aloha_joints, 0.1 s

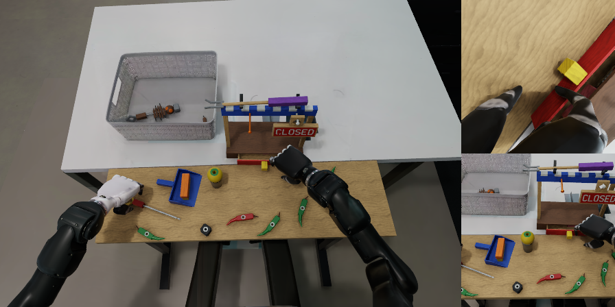R joints -34 -25 28 7 -59 -9 31, 507 -138 15, 21 18 -96, 78 57 28, 39, tips 2 85 168, 2 142 186, -10 96 122, -27 101 119, -48 106 117. L joints -25 50 -22 -11 40 4 -48, 430 292 35, -1 0 -100, 91 -42 -1, 42, tips -5 96 166, -3 155 173, 7 109 114, 24 112 115, 42 111 114. Camera 146 -12 862, 45 2 -89, -4 -100 -4
[-0.434, 0.879, -0.376, -0.192, 0.695, 0.077, -0.838, 0.44, -0.005, 0.096, 0.166, -0.003, 0.155, 0.173, 0.007, 0.109, 0.114, 0.024, 0.112, 0.115, 0.042, 0.111, 0.114, -0.597, -0.440, 0.483, 0.126, -1.033, -0.161, 0.539, 0.42, 0.002, 0.085, 0.168, 0.002, 0.142, 0.186, -0.010, 0.096, 0.122, -0.027, 0.101, 0.119, -0.048, 0.106, 0.117]

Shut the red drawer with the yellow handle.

[-0.434, 0.879, -0.376, -0.192, 0.695, 0.077, -0.838, 0.42, -0.005, 0.096, 0.166, -0.003, 0.155, 0.173, 0.007, 0.109, 0.114, 0.024, 0.112, 0.115, 0.042, 0.111, 0.114, -0.635, -0.443, 0.499, 0.175, -1.036, -0.155, 0.521, 0.49, 0.002, 0.086, 0.168, 0.002, 0.142, 0.186, -0.010, 0.096, 0.122, -0.027, 0.101, 0.119, -0.048, 0.106, 0.117]
